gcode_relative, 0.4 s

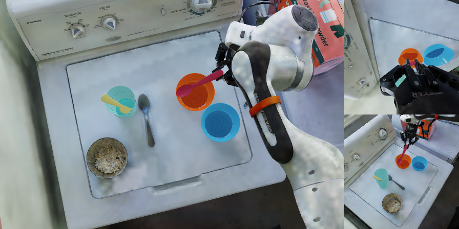R 718 -29 118, -2 43 -90, -98 -20 -7, 22. Camera 485 161 1155, 14 -3 -99, -22 -98 0

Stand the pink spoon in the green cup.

G91 G1 X-0.7 Y48.1 Z83.4 A-12.3 B-6.5 C6.8 S0.0
